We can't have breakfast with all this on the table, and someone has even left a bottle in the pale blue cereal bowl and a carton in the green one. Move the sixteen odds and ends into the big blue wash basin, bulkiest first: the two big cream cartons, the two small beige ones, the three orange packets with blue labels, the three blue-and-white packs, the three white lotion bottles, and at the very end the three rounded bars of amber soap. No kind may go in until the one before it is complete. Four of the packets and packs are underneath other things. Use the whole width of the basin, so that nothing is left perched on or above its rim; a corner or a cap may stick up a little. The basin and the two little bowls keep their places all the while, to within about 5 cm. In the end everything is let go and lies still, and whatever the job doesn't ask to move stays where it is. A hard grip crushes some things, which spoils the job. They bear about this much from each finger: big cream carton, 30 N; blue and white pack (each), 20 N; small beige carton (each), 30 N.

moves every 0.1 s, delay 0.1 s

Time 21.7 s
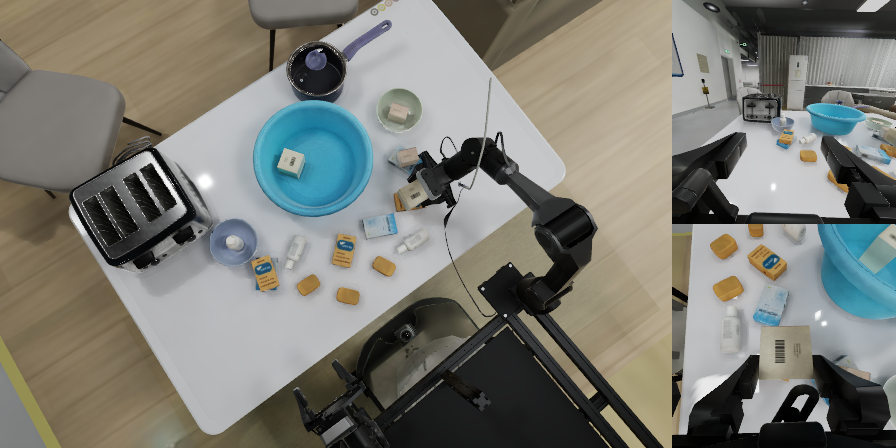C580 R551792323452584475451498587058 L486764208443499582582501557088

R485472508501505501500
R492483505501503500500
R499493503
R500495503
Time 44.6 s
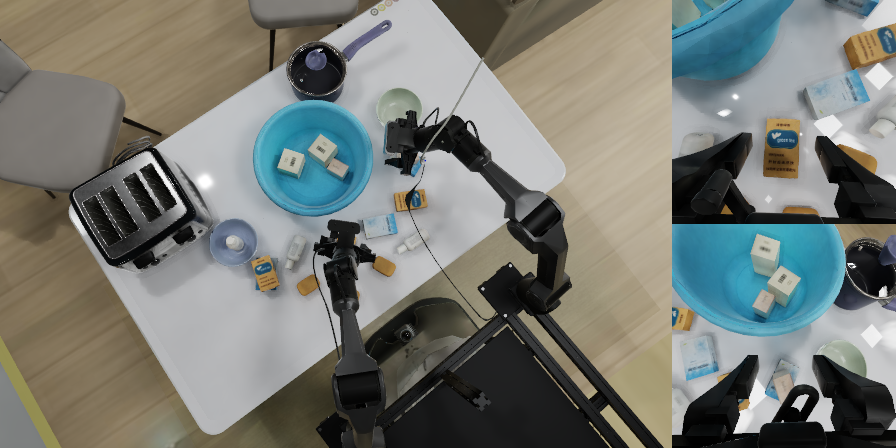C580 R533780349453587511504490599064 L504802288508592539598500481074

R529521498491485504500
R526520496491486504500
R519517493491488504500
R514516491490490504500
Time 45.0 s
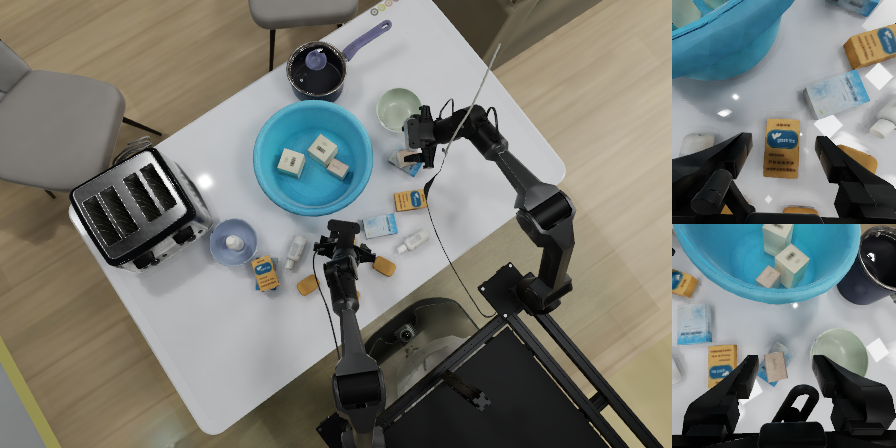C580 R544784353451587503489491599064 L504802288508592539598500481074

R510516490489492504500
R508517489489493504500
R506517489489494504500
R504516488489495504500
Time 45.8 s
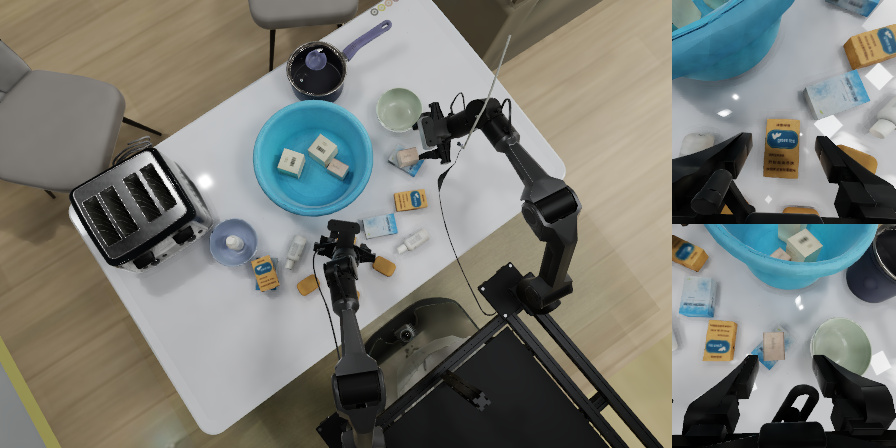C580 R552787355451587496478492597064 L504802288508592539598500481074

R498512486489497504500
R496510486489499504500
R494509486490499505500
R494508486490499505500
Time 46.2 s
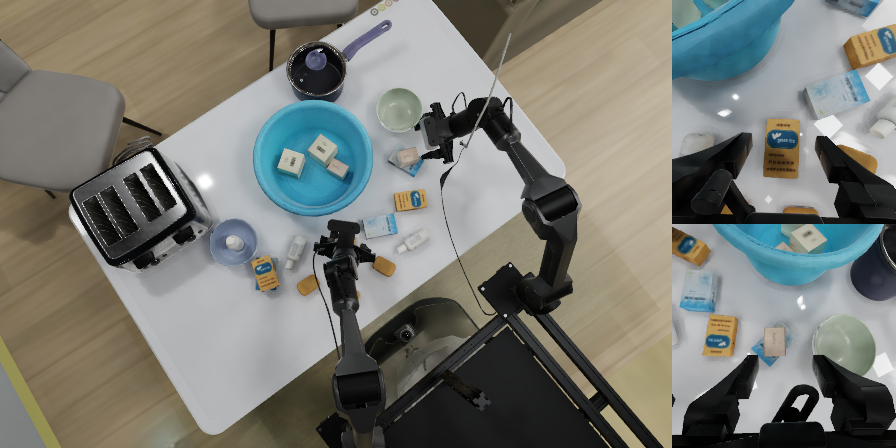C580 R554788355452587495476493597064 L504802288508592539598500481074

R494508486490499505500
R494508486489499505500
R494507488491500504500
R495505491493500503500
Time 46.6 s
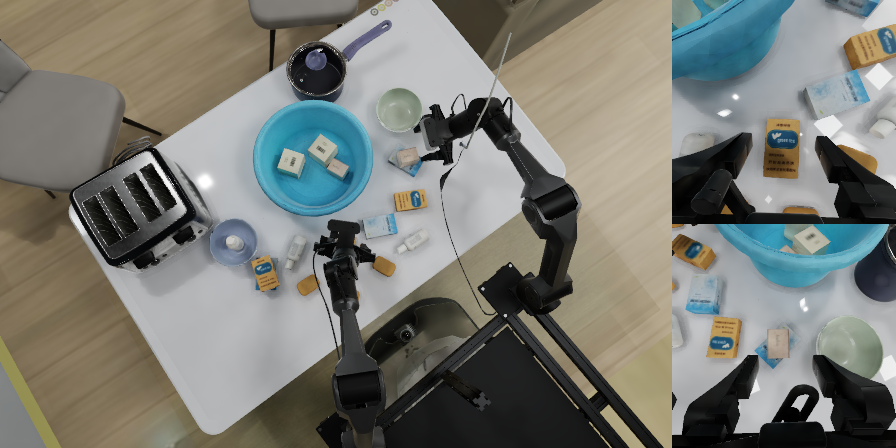C580 R553789354450586491475496597064 L504802288508592539598500481074

R496502495496500502500
R498500497
hold
hold
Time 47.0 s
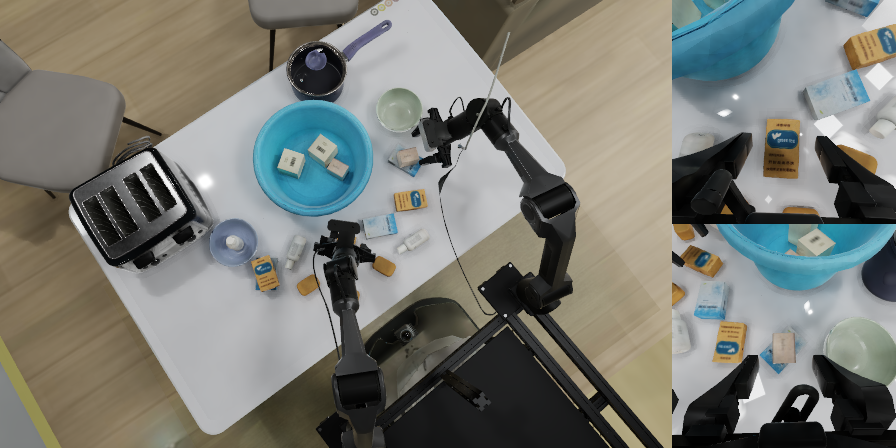C580 R552791352448585487476500597064 L504802288508592539598500481074

hold
R497511500 L500509504500500500495
R494521500500499500500 L500518507500501500495
R492529500 L500524508
R490531500 L501527508
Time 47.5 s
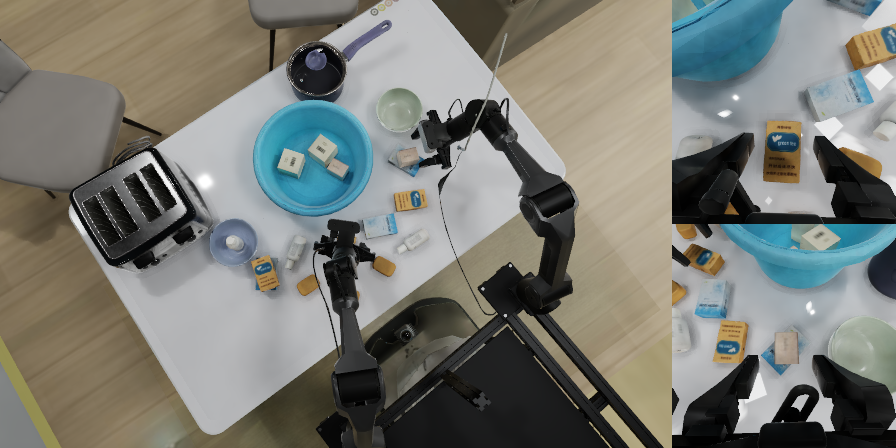C580 R552794351449584485475502597064 L504804289508592539598500481069

R490523500502499500495 L501520507
R491516500502499500495 L501514506
R493508500501499500492 L502508504501501500495
R495504500501500500492 L502504503501501500495
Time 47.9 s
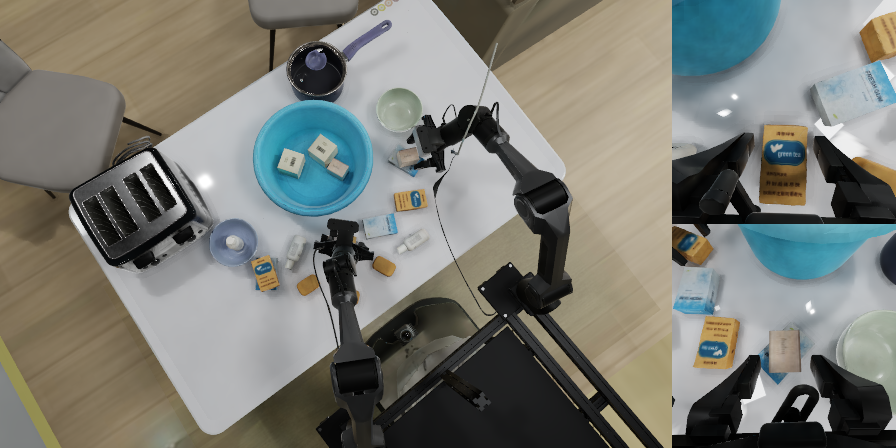C580 R551802351449585485475502597059 L503810290508592539598500481068

R496502500501500500492 L502502502500501500492
R496500500502500501492 L502503501500500500492
R496500500501500500492 L502503500499500500492
R496500499501500500492 L502503500499500500492
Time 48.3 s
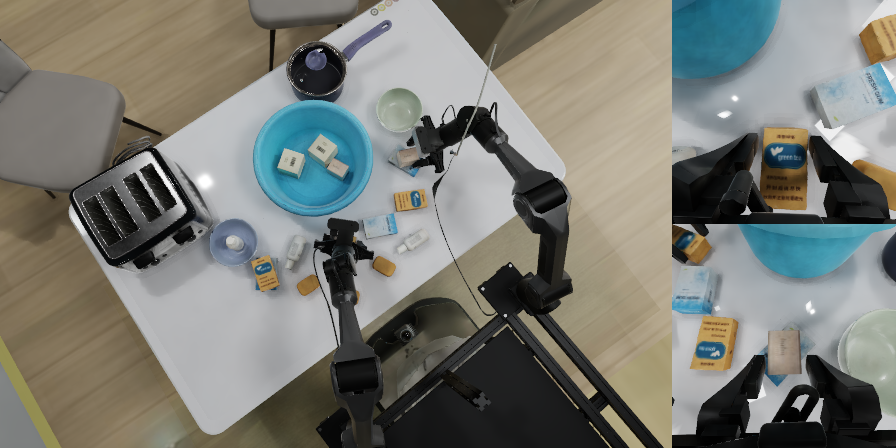C580 R550803352449584485475502597047 L503810291508591540598500480058

R497499500501500500492 L502503500499500500492
R499499501501500500492 L501501500500500500492
R500499501501500500492 L500501500500501500492
R500499501501500500492 L500501500500500500492
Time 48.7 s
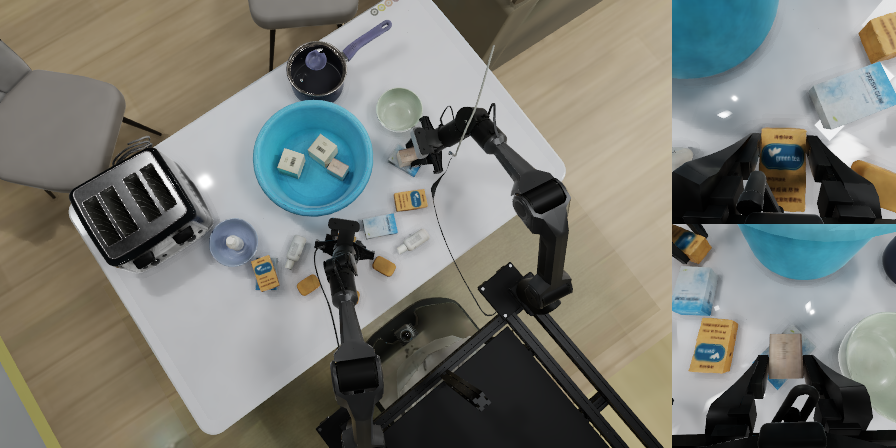C580 R549803351449584485475501597038 L504811291508591540598500480049

R500499501501500500495 L500501500500500500492
R500499500500500500495 L500501500500500500495
R500499500500500500506 L500501500500500500506
R499488499 L498489503
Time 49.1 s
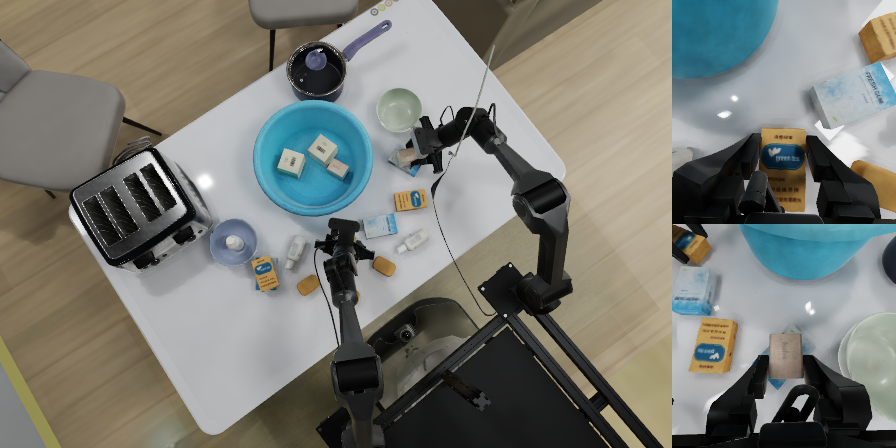C580 R549803351448584486475501597037 L504811291508591540598500480049

R497477498502500501500 L497477505502500500500
R492463495 L495466506
R489452493502501502500 L493459505
R482452494501504504500 L492454504502500501500
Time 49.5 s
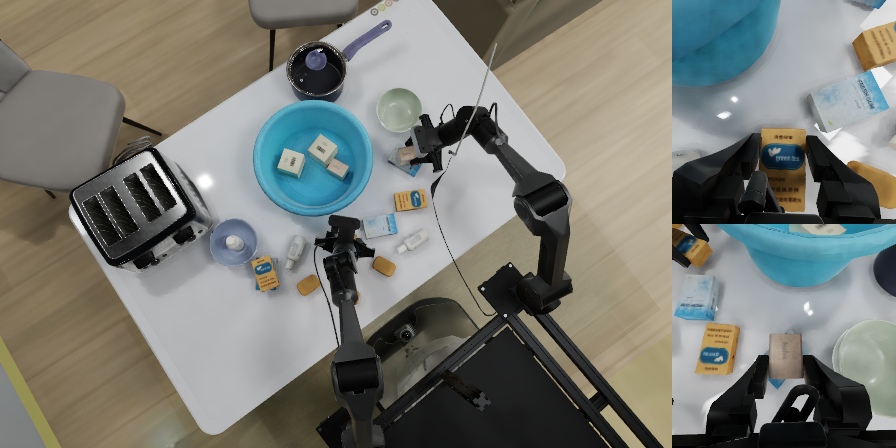C580 R548797351448584487475499597037 L504807293509591540598500479049

R476458496499506505500 L490452502503499502500
R482473499499505504500 L492465500503499502500
R490484499499503502500 L494478499
R497493499 L496487499
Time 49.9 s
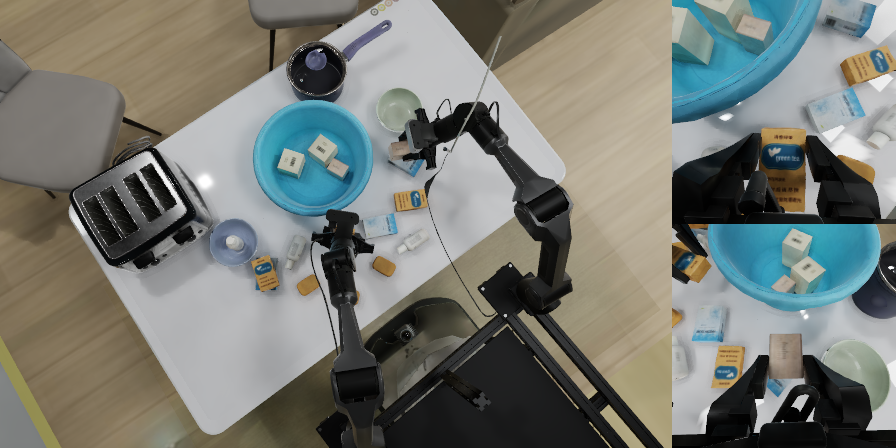C580 R542786350444582490480498598037 L502796294508590542598501479049

R499494500 L496490499
R499494501 L496490499
R499495501 L496490499
R499495501 L497491499
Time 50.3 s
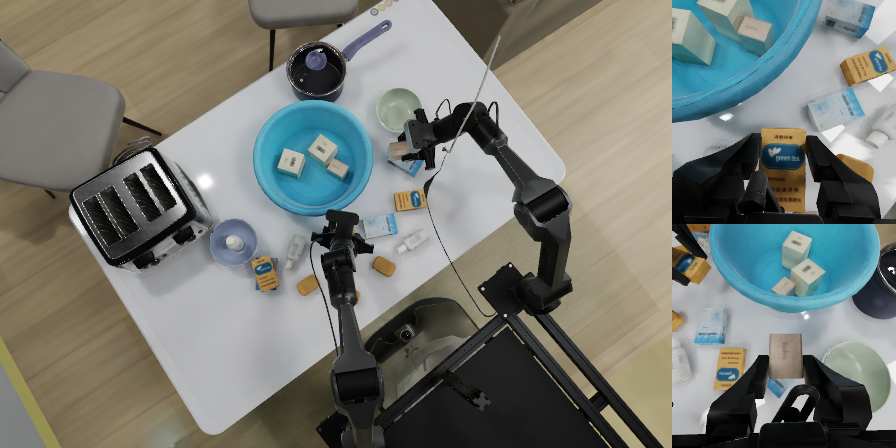C580 R541786350444582490480499598037 L502795294507590542598502479049

R500497500 L498494500
R500498500 L499497500
hold
hold
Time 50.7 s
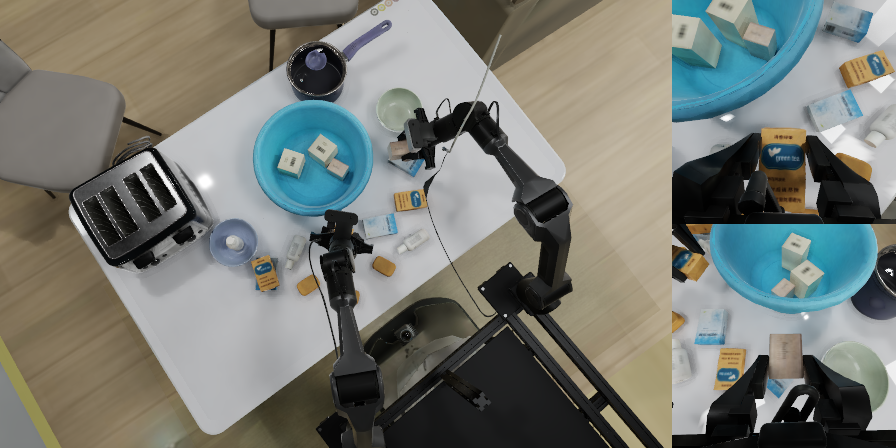C580 R541785350444582490480499598037 L501794294507590543598502480049

hold
R490482496499503503500
R481466492498506506500
R466455487496511509500
R453451481494513511500
R450465481492512511500
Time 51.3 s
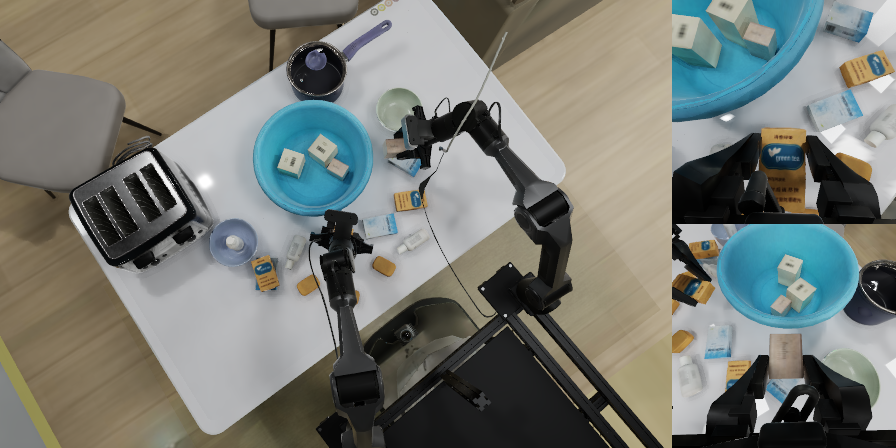C580 R535776347439579492488501599037 L501794294507590543598502480049

R450479486493512509500
R452488491494512508500
R466496499496510506500
R467503501496509506500
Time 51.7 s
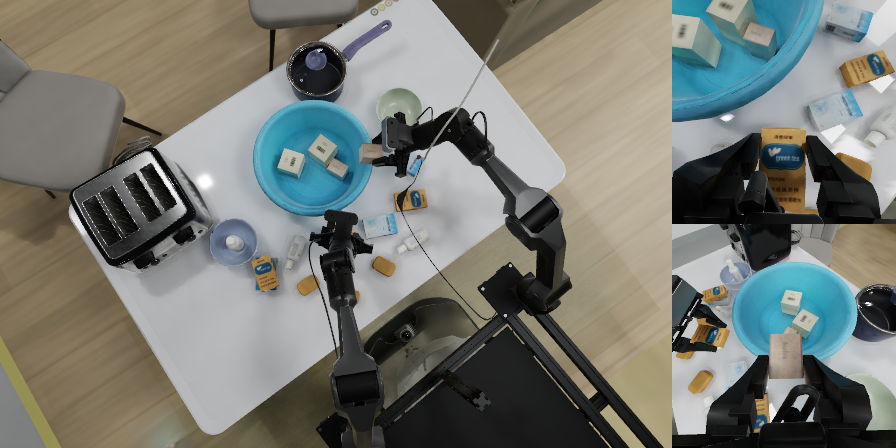C580 R520768340433574493499509600037 L501794294507590543598502480049

R462506500496510506500
R455506499495512508500
R464504499497509507500
R465505499498509507500
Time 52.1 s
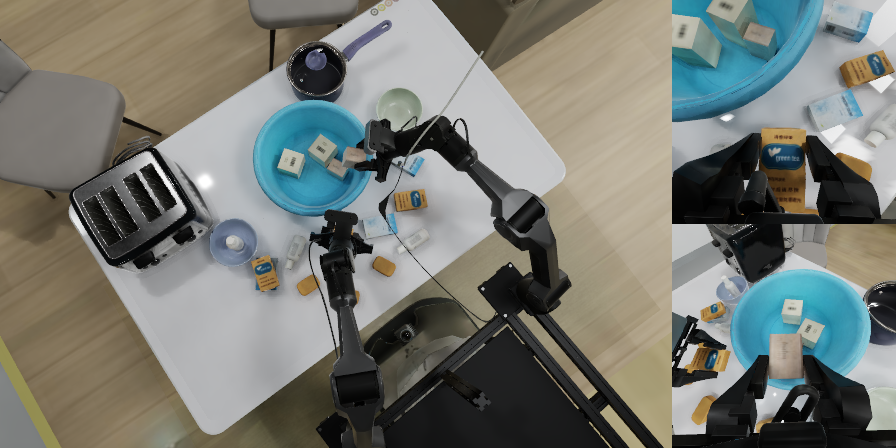C580 R510771338430571494508515599037 L501794294507590543598502480049

R462505500498510508500
R456506500497512509500
R466503501498509508500
R466503500498509508500
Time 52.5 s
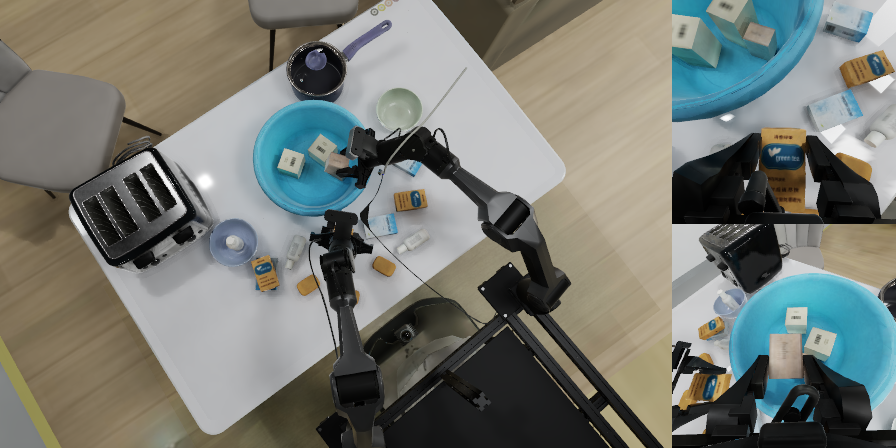C580 R499776335427568496515521597037 L501794294507590543598502480049

R463503500499510509500
R458503501498513510500
R456509499498512510500
R457512499498512509500
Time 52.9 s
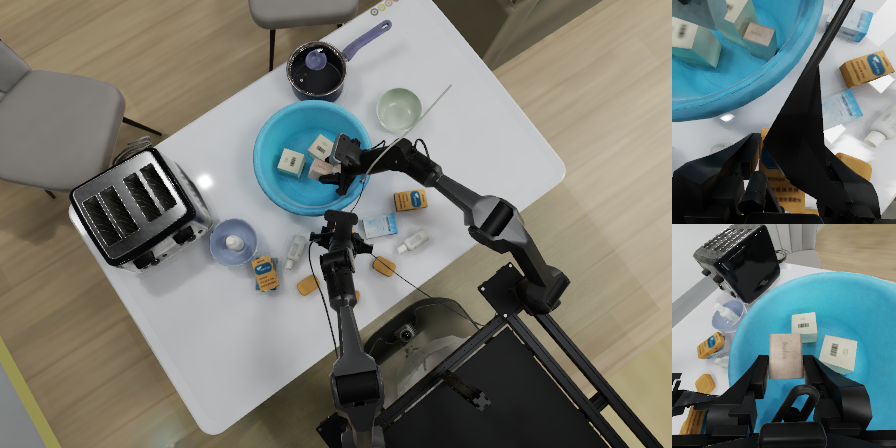C580 R489781331423564499522529593037 L501794294507590543598502480049

R464510502500510508500
R472510506501509507500
R479507508503507506500
R482504509504506506500
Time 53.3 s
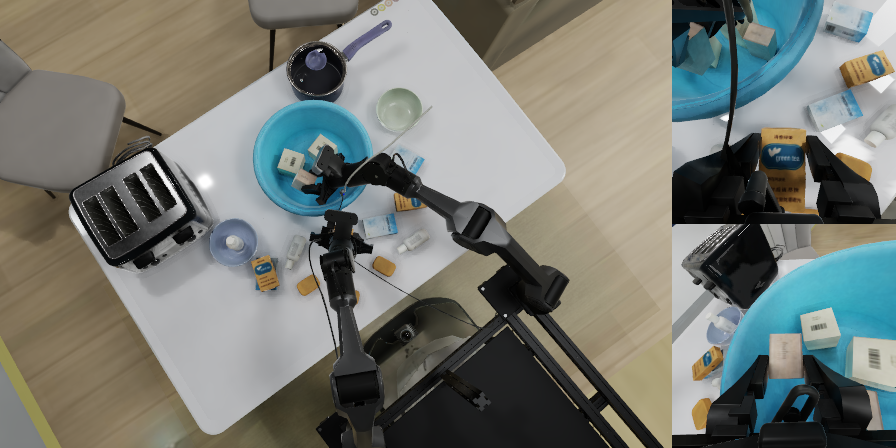C580 R478791327422563500529536589037 L501794294507590543598502480049

R485500510505506506500
R488496511506505506500
R490493511507504505500
R491490511507503505500
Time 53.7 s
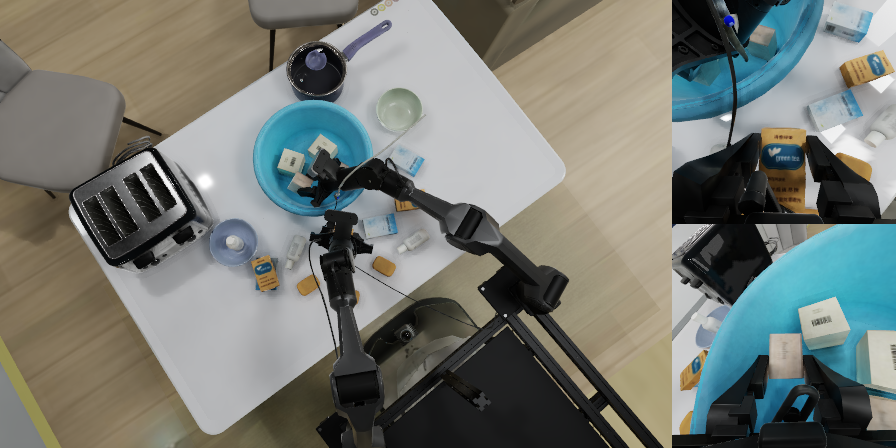C580 R476798327422563501532538587037 L501794294507590543598502480049

R491489511507503505500
R493487511507503505500
R493488510508503505500
R493488510508503505500
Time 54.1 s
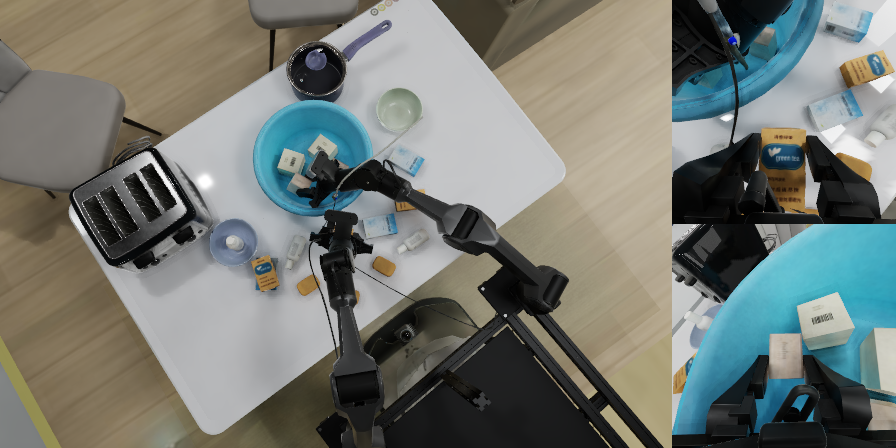C580 R475801327422563501533539586037 L501794294507590543598502480049

R493489511508503505500
R494488510507502505514
R495487510507502505514
R495484510507502505509
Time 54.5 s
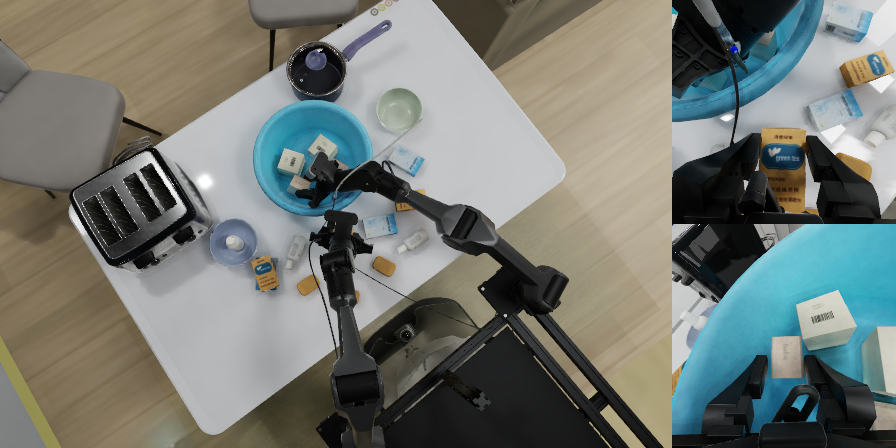C580 R475802327422562502533538586046 L501794294507590543598502480049

R495484510507502505500
R496484510507502505500
R496486509506502504500
R498488506504501503500
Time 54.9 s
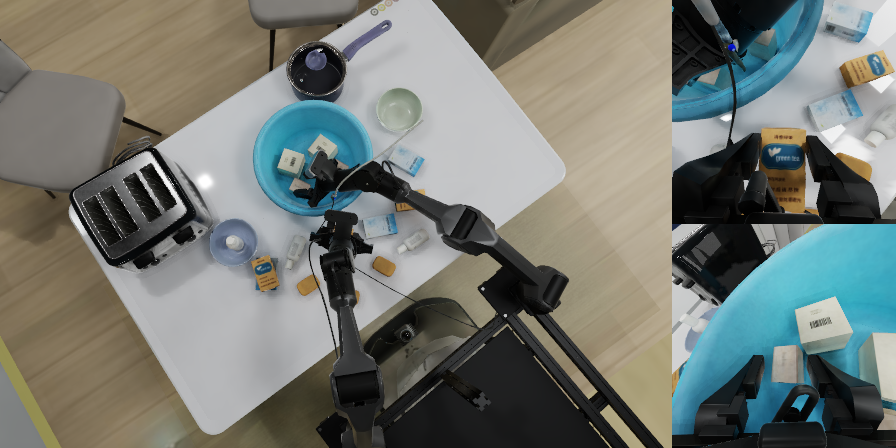C580 R474801329420560505533536587051 L501794294507590543598502480049

R499490503503501502500
R499492502
R500495501
hold
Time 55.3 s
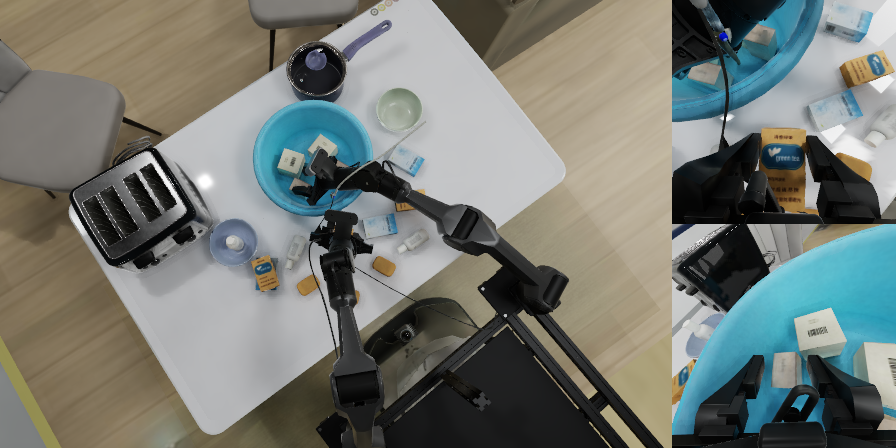C580 R473798330419558507533535588051 L501794294507590543598502480049

R500502499
R500502500
hold
hold
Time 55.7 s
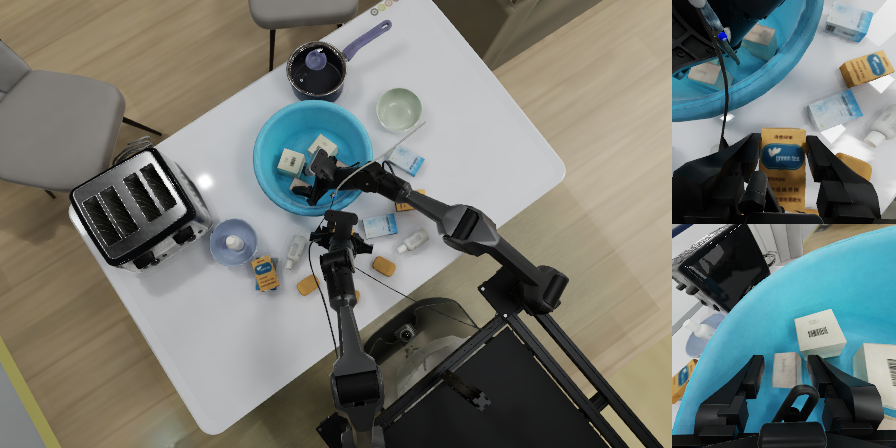C580 R473798330419558508533534588051 L501794294507590543598502480049

hold
R506492501
R512483502
R523476501501498498500
R530470502502497497500
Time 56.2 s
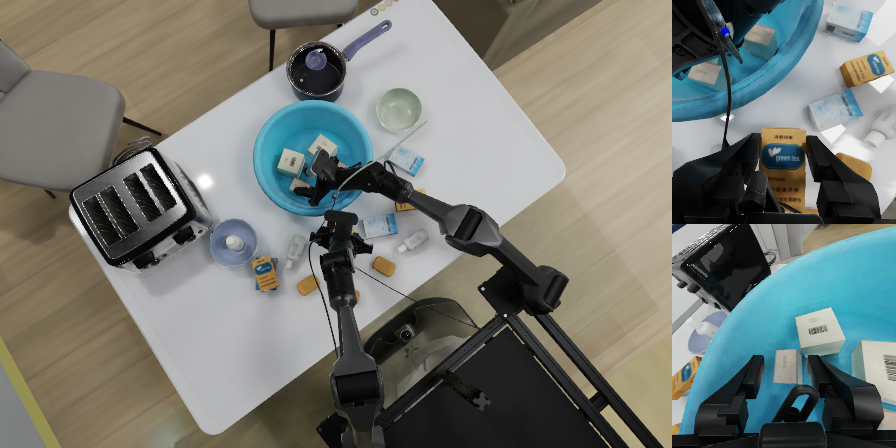C580 R475796329420560507532533589051 L501794294507590543598502480049

R528475504502497497500
R532481501502496496529
R536486497503494494529
R538490495503493493515
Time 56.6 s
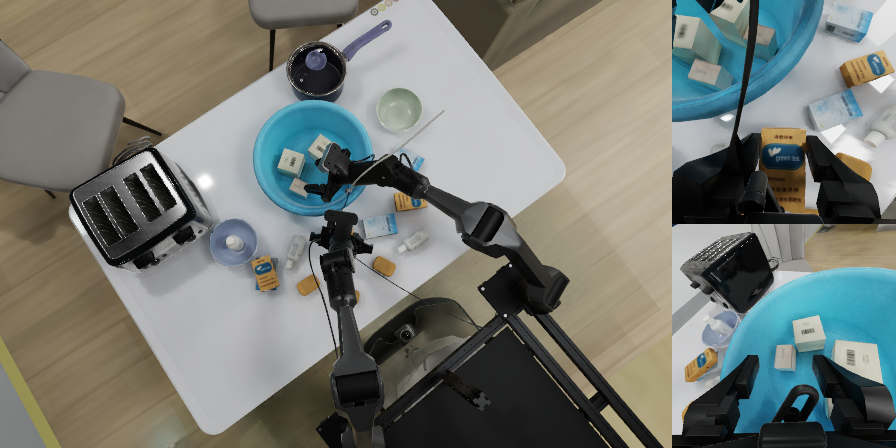C580 R484786330421561507530528591071 L501794294507590543598502480049

R540490494504492492500
R542491494504491492500
R539494493503492492500
R539499493503491491500 L499485503503498500500
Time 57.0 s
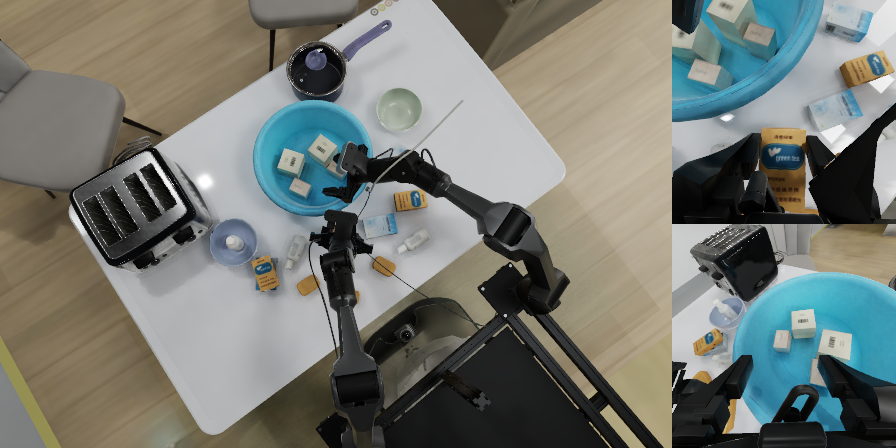C580 R496778329424565505523520595079 L501794294507590543598502480049

R541503492503491490500 L497470505505496500500
R540507492502491490500 L496462506507495500500
R538512493502492490500 L494458510508494500500
R537517493501493490500 L492459514508493499500
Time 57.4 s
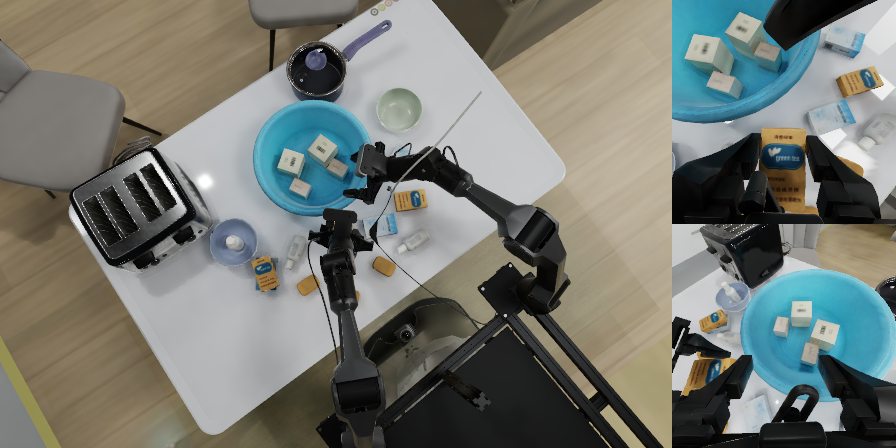C580 R508773327428570503516512598079 L501785295505588548599503484049

R537520493501493490500 L490459517509492499500
R536526493500492490500 L488463524509492499500
R534531493499492490500 L486467530509491499500
R532535493498492490500 L485472533509491499500
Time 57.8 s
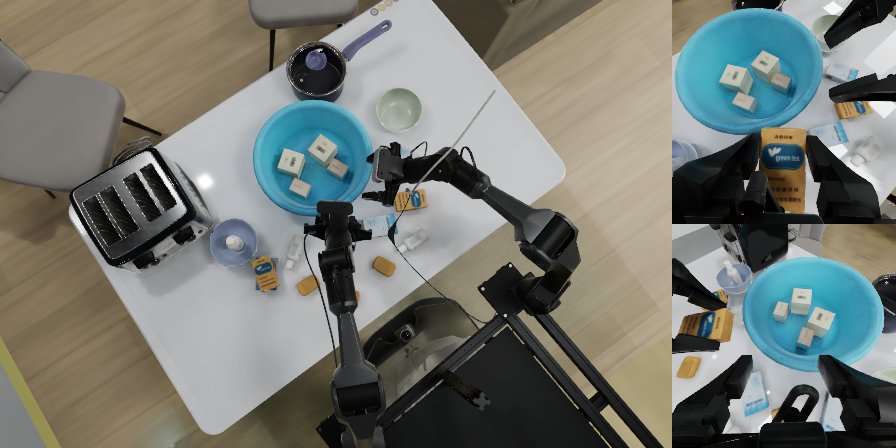C580 R518774326433574502510505599079 L498772302501582557600504492049

R531537492497492490500 L484481536508491499500
R529538491497492490500 L483486538509492499500
R528538491496493491500 L482486539509492500500
R526538491496493491500 L482494540509491500500
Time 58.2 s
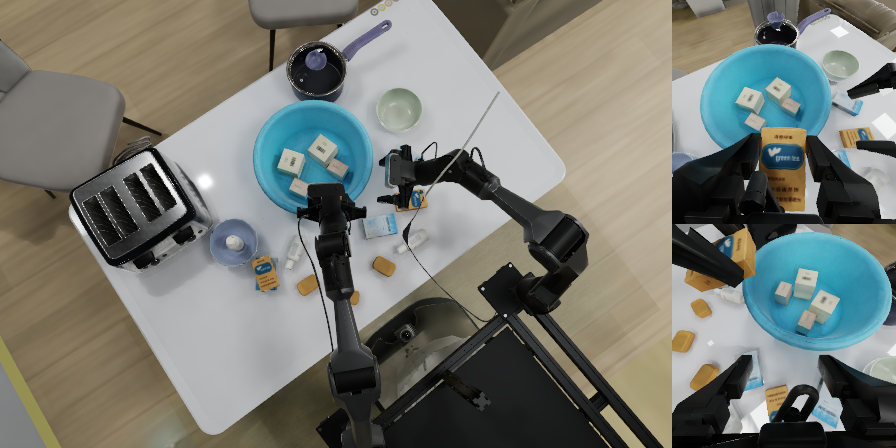C580 R527779325438578500502501600079 L493766314497577564600502502049

R525538491496494492500 L481501540509491499500
R524537492496494492500 L481507541510490499500
R518531493495496494500 L487504528508493500500
R517530493494496494500 L490511521506494500500
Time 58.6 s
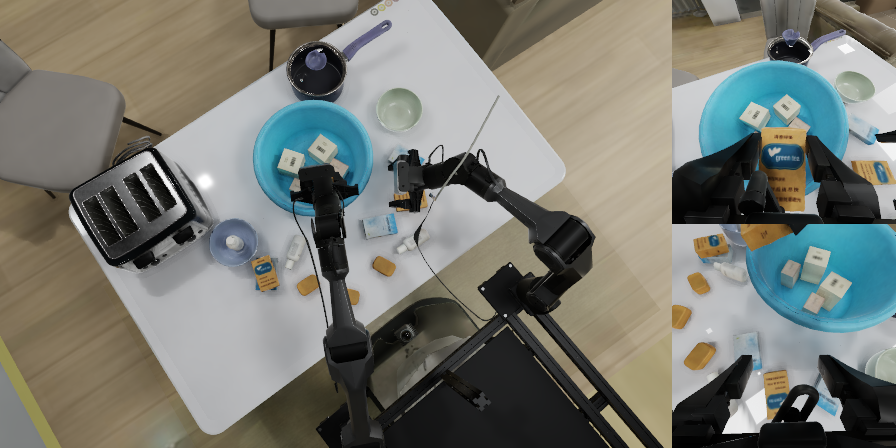C580 R534785324442582499495498600079 L488770326492572569599500512049

R518531492494496494500 L492516519506494500500
R520533491494496493500 L491520523507493500500
R517531491494497494500 L492513521508494501500
R518532491494497494500 L495515517506495501500
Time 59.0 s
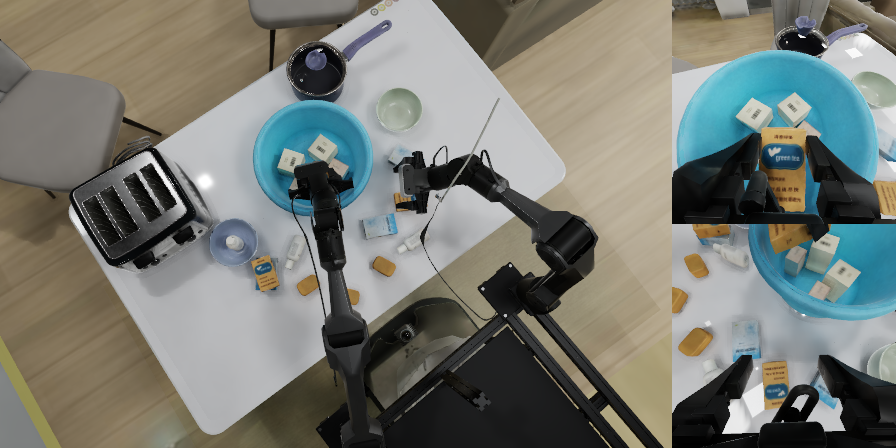C580 R538789324445583498491497600079 L485781331488572568598498520049

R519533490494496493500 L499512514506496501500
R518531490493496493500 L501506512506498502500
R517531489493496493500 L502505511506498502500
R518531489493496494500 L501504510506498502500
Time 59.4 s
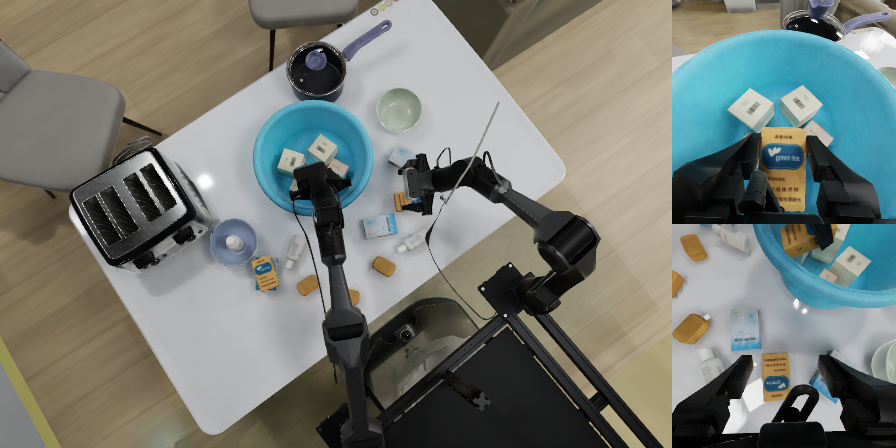C580 R542792323447585497488495599079 L484790333485573567597496525049

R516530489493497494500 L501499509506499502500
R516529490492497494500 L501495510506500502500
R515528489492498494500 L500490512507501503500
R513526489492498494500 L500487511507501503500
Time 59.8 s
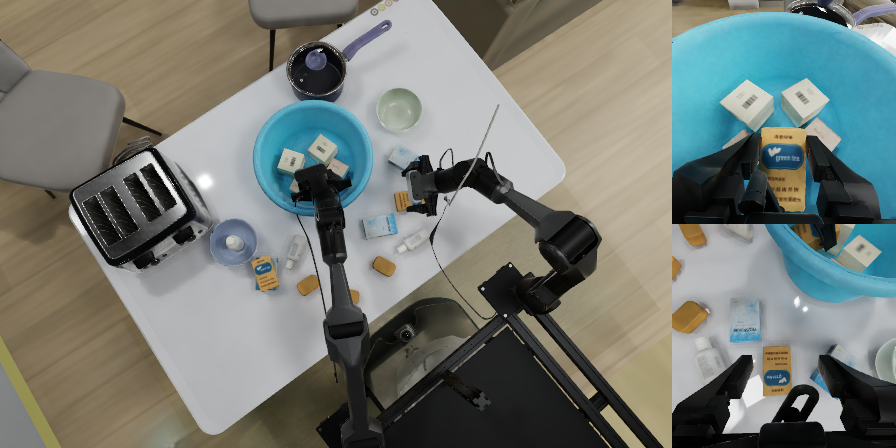C580 R545795323449586497485494599079 L484796334485573567596496527049

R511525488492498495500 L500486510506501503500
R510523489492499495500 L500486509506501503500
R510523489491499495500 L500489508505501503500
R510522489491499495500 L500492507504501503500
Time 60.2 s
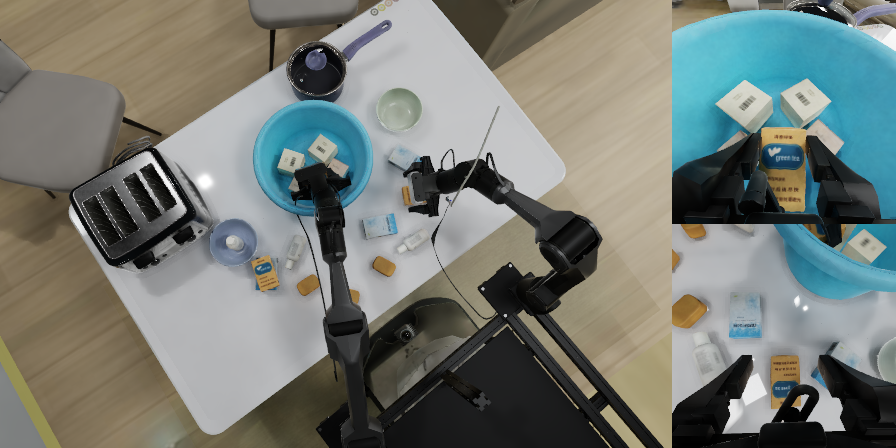C580 R546796323450586497484493598079 L484797335484572568596496527049

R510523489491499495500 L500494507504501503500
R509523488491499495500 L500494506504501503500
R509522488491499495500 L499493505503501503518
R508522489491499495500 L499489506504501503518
